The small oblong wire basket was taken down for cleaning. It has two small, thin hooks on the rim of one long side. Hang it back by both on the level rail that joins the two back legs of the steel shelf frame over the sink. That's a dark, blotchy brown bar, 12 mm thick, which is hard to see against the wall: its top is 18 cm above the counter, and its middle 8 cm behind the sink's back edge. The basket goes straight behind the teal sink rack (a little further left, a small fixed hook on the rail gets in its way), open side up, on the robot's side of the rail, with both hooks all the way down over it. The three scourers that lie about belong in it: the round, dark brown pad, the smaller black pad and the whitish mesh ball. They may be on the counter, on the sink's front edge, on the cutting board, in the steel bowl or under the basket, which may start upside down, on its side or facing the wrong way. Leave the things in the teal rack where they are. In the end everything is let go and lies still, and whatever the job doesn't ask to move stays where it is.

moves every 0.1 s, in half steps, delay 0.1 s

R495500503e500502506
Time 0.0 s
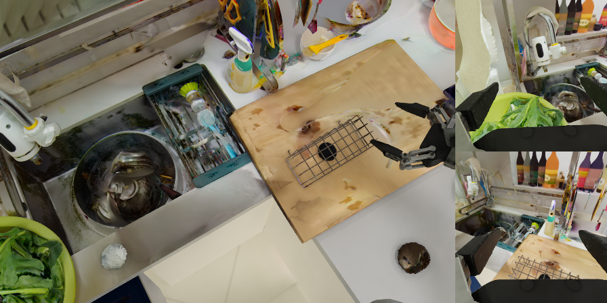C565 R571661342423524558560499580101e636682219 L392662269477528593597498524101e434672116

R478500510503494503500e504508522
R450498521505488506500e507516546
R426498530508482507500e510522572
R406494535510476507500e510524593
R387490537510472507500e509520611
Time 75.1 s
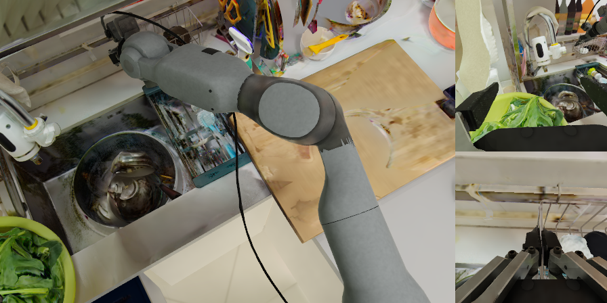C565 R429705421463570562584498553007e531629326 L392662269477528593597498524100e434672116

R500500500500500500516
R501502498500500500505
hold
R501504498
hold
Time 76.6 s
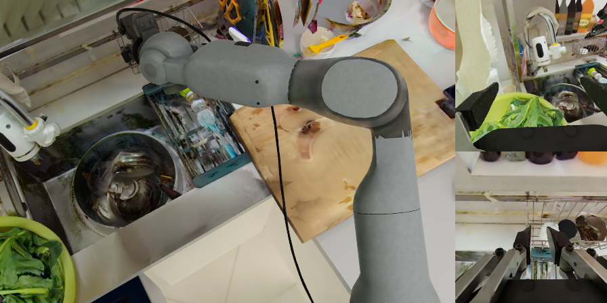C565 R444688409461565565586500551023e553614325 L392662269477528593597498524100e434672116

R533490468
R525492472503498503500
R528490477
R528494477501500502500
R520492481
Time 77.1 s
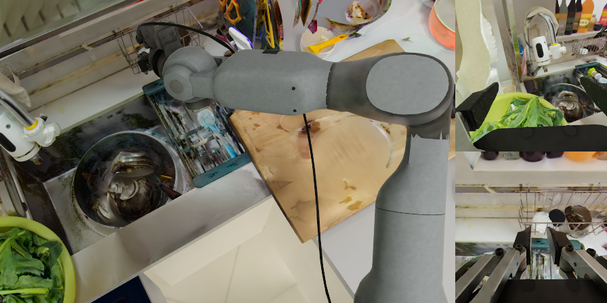C565 R451686403460563567586500551023e564611324 L392662269477528593597498524100e434672116

R517494484502500501500
R514494489
R511496491
R511498493501500502500
R510496495
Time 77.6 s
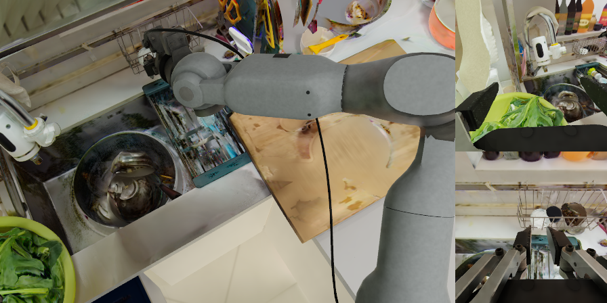C565 R454684400459562567586500552023e569609323 L392662269477528593597498524100e434672116

R511500493e506490493
R510496495e504490493
R507496496
R501500496
hold
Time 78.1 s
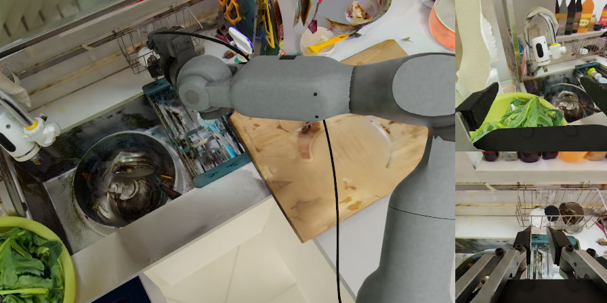C565 R456684398459561568586500552023e571608322 L392662269477528593597498524100e434672116

hold
hold
hold
hold
hold
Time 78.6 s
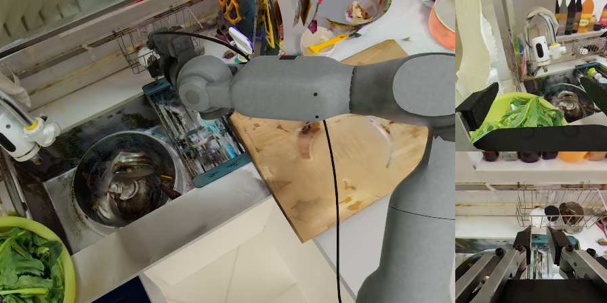C565 R456684398459561568586500552023e571608322 L392662269477528593597498524100e434672116

hold
hold
hold
hold
hold
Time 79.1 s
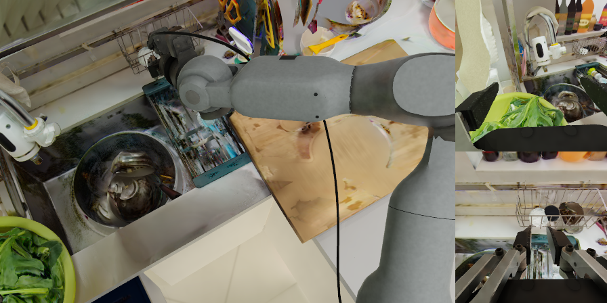C565 R456684398459561568586500552023e571608322 L392662269477528593597498524100e434672116

hold
hold
hold
hold
hold
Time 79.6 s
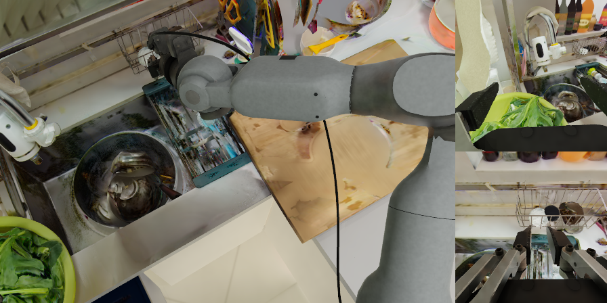C565 R456684398459561568586500552023e571608322 L392662269477528593597498524100e434672116

done
